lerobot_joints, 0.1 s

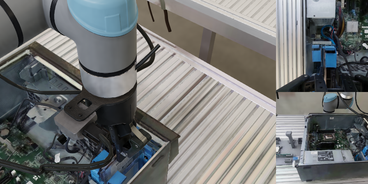R joints 90 -77 96 -109 -90 -91, 571 129 196, 0 0 -100, -100 0 0, 24. Camera 825 -116 729, -43 52 -74, 77 64 0
{"j1.pos": 89.6, "j2.pos": -76.8, "j3.pos": 95.7, "j4.pos": -109.2, "j5.pos": -89.8, "j6.pos": -90.9, "grip.pos": 29}

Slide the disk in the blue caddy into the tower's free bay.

{"j1.pos": 89.6, "j2.pos": -76.3, "j3.pos": 96.6, "j4.pos": -110.4, "j5.pos": -89.8, "j6.pos": -91.0, "grip.pos": 0}
